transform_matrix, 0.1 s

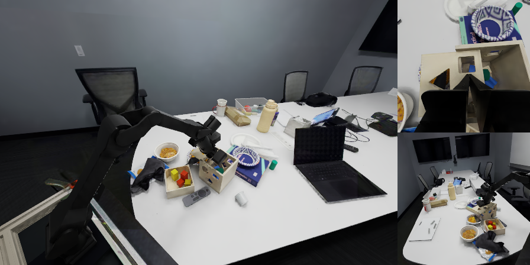R 540 -114 145, 50 -10 -86, -20 -98 -1, 0. Camera 88 -341 643, 67 46 -59, 59 -81 3
matrix: 0.840 -0.203 0.503 0.540 -0.177 -0.979 -0.099 -0.114 0.513 -0.006 -0.859 0.145; gripper: 0.000

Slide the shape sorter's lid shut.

matrix: 0.837 -0.246 0.488 0.535 -0.216 -0.969 -0.119 -0.137 0.502 -0.006 -0.865 0.140
